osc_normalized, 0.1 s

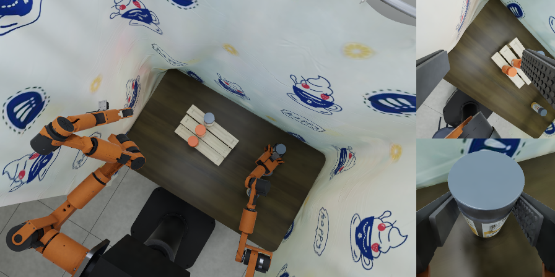R 722 -264 77, 72 -25 -65, -34 -94 -1, 50. L 460 371 533, 31 2 -95, 63 -76 18, 73. Camera 457 7 1520, 9 5 -100, 51 -86 0

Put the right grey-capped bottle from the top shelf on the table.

[-0.002, -0.002, -0.014, 0.000, 0.000, 0.000, -0.35, 0.000, 0.000, 0.000, 0.000, 0.000, 0.000, -1.00]
